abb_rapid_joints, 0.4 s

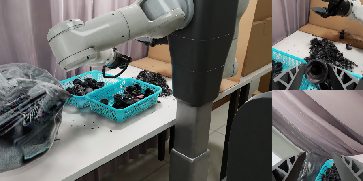R joints -88 -85 118 -98 27 59 69, 437 -177 233, 59 80 12, 56 -30 -78, 49. L joints 46 -13 -14 -128 -61 9 -12, 330 41 172, 33 -83 -45, -91 -40 8, 37. Camera -642 973 626, 63 -67 -39, -72 -69 1
T_ROB_R: MoveAbsJ [-88.3,-85.3,118.0,-98.4,26.7,59.0,68.8], vmax, fine, tool0;
T_ROB_R: g_MoveTo 49.2;
T_ROB_L: MoveAbsJ [45.6,-12.8,-14.3,-127.9,-60.5,9.5,-12.4], vmax, fine, tool0;
T_ROB_L: g_MoveTo 36.8;

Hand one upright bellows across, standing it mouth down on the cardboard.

T_ROB_R: MoveAbsJ [-95.4,-61.1,98.3,-101.8,89.4,59.3,27.5], vmax, fine, tool0;
T_ROB_L: MoveAbsJ [48.4,-23.9,-14.9,-113.8,-60.8,-14.2,-22.3], vmax, fine, tool0;
T_ROB_L: g_MoveTo 0.0;
